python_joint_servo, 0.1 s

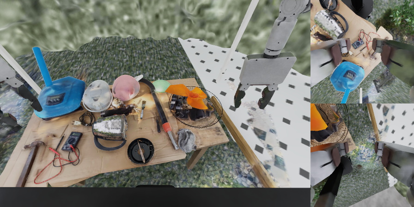R joints 20 60 139 60 -68 81 34, 516 -496 972, -6 -21 -98, -25 -94 21, 100. L joints -6 41 -37 -80 -103 132 89, 391 546 1056, -13 -16 -98, -72 69 -1, 83. Torso joints 300. Base. Head 0 50. Camera 62 -2 1522, 64 0 -77, 0 -100 0
right.servo_j([0.357, 1.044, 2.419, 1.051, -1.193, 1.418, 0.594])
right.gripper.move(0.100)
left.servo_j([-0.110, 0.724, -0.639, -1.403, -1.797, 2.312, 1.559])
left.gripper.move(0.083)
torso.move(0.300)
base.move(0.000, 0.000, 0.000)
head.move(0.001, 0.873)

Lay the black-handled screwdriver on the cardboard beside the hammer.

right.gripper.move(0.101)
left.gripper.move(0.082)
base.move(-0.001, 0.010, 0.016)
head.move(0.002, 0.874)
